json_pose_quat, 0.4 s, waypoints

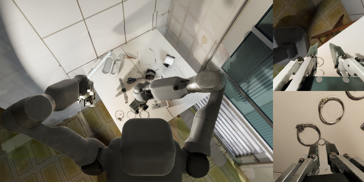R 342 15 53, 0 0 -100, 62 79 0, 17. L 340 316 135, 0 0 -100, 100 -8 0, 26. Camera -39 25 1252, 39 2 -92, 3 -100 -1
{"right": {"position": [0.342, 0.015, 0.053], "rotation": [0.001, -0.328, -0.945, -0.001], "gripper": 0.017}, "left": {"position": [0.340, 0.316, 0.135], "rotation": [0.002, 0.736, 0.677, 0.000], "gripper": 0.026}}

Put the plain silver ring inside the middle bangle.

{"right": {"position": [0.324, 0.060, 0.042], "rotation": [0.000, -0.308, -0.952, 0.000], "gripper": 0.011}, "left": {"rotation": [0.001, 0.740, 0.673, -0.002]}}
